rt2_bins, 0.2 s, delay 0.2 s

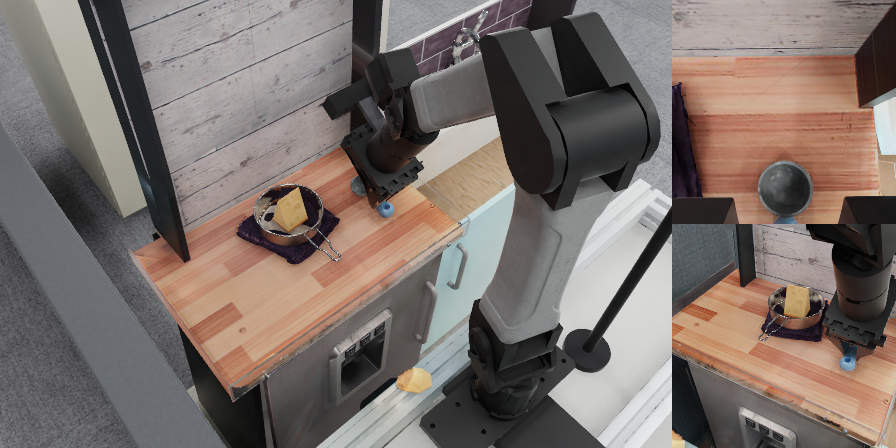R 315 -85 21, 49 0 -87, 0 -100 0, 15. Camera -122 342 706, 50 -39 -77, -62 -78 0

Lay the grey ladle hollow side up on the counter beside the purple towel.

0 128 128 128 128 128 128 246
